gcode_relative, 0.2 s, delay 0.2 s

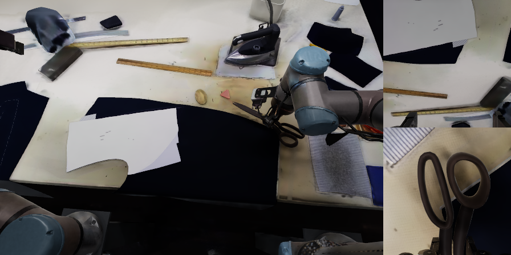R 422 -227 53, 0 0 -100, -71 70 0, 34. L 375 442 428, 47 0 -88, 1 100 0, 88. Camera 69 -6 745, 41 8 -91, 8 -100 -6

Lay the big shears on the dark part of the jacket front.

T1 G91 G1 X-38.0 Y13.7 Z-3.9 A0.0 B0.0 C9.3 S0.0
